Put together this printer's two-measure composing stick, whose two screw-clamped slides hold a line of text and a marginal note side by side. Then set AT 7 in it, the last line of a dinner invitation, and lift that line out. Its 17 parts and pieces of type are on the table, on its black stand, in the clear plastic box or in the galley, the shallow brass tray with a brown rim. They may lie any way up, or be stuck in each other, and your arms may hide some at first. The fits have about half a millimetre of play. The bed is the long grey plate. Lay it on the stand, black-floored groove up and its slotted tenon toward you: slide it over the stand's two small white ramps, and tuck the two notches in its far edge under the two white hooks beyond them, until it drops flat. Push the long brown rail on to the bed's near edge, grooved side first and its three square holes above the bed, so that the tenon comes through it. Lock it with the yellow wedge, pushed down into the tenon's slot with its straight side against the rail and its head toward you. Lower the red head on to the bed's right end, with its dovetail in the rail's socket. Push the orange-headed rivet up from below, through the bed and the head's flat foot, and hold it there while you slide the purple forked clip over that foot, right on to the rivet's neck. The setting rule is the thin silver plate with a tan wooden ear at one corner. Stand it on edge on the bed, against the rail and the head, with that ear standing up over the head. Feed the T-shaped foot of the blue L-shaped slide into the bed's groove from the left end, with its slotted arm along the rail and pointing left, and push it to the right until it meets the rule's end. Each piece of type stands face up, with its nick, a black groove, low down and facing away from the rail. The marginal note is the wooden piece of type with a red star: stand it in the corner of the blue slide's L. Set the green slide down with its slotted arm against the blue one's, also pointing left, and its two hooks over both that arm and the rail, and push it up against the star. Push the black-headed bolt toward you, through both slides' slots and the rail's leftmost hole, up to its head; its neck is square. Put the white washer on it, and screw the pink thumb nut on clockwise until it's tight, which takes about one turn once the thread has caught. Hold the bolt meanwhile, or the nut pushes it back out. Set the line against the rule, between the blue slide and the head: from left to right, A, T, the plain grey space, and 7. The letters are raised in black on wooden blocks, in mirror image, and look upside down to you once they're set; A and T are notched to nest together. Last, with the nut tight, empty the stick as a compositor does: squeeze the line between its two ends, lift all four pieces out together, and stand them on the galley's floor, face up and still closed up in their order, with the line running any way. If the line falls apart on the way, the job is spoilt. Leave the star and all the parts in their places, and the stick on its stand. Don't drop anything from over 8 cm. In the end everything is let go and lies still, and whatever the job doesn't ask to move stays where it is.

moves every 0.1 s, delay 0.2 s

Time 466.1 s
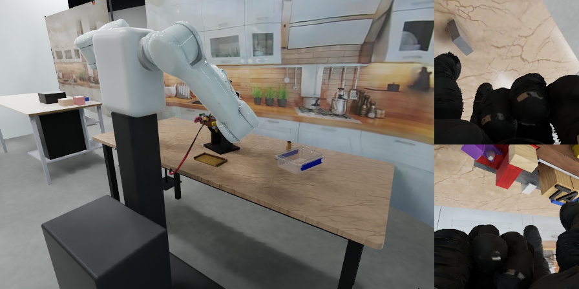C519 R510560555469585542419500442033e515548441 L386596597498600501438498578037e380473576

hold
hold
L500511501500501501500
L500519502500502501500
L500519500500503500500
L499516499
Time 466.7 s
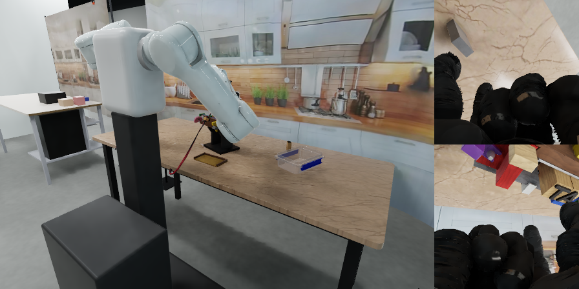C519 R510560555469585542419500442033e515548441 L386599598497600502439497579037e383475577

L499514499499502501500e511511502
L501512500e511509501
L501507501
L500506500500501500500
L501507500
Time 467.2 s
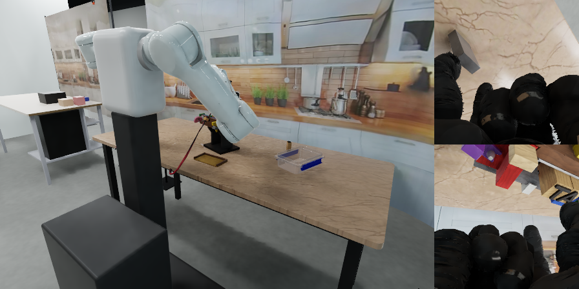C519 R510560555469585542419500442033e515548441 L385605597497600501441497581037e386481578

L501508500
L501507500
L501507500
L501505500500501499493
L501502500500501499493
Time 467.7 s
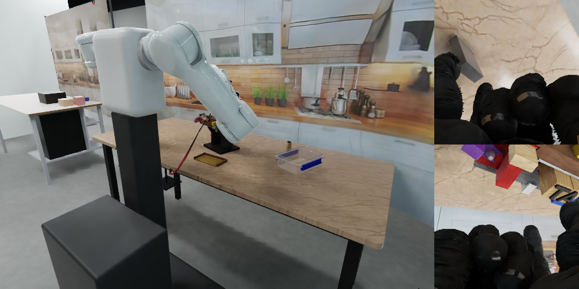C519 R510560555469585542419500442033e515548441 L385608597497600501442497581037e387483578

hold
hold
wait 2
L500500500500500500493
L500500500500500500493
hold
